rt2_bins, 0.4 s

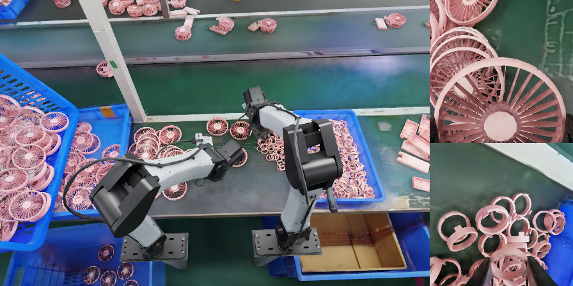R 399 -207 67, 38 -40 -83, 29 -80 52, 26. L 260 81 78, 54 40 -74, 18 -91 -36, 88. Camera -119 3 825, 52 0 -86, -3 -100 -2

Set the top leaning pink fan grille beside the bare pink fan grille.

0 119 126 142 136 132 119 203 117 93 125 104 149 113 54
